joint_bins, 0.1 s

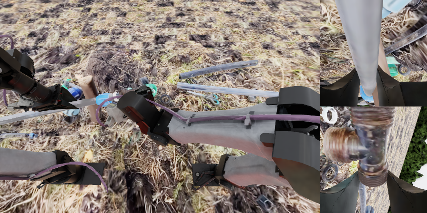R joints 63 89 41 16 35 -69, 283 17 392, 83 37 -43, 40 14 90, 40. L joints 23 86 62 -68 11 -76, 239 297 363, 4 -20 -98, 99 16 1, 23. Camera -13 -53 818, 48 1 -88, 1 -100 -1

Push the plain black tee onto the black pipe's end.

128 128 128 128 128 128 88 128 128 128 129 128 128 46
